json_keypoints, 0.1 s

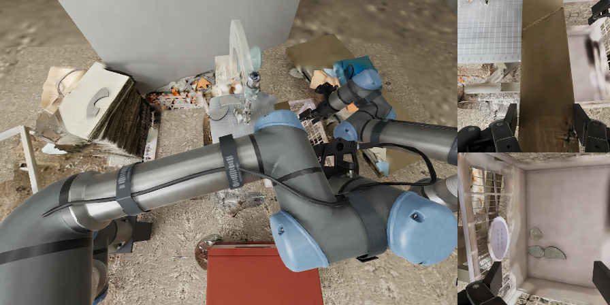R 461 -308 383, 5 34 -94, 16 -93 -33, 87. L 146 -132 649, 50 5 -86, 9 -100 -1, 56. Camera 1 74 1143, 38 -2 -92, -3 -100 1
{"right": {"points": [455.2, -348.9, 496.0, 452.0, -258.4, 400.8, 469.3, -358.1, 365.7]}, "left": {"points": [86.0, -138.5, 752.9, 149.6, -170.4, 649.1, 142.8, -94.3, 649.6]}}

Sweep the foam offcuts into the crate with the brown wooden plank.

{"right": {"points": [455.4, -348.8, 496.2, 452.2, -258.4, 400.9, 469.5, -358.0, 365.9]}, "left": {"points": [41.6, -58.2, 799.5, 98.1, -82.7, 694.9, 102.5, -46.7, 695.1]}}
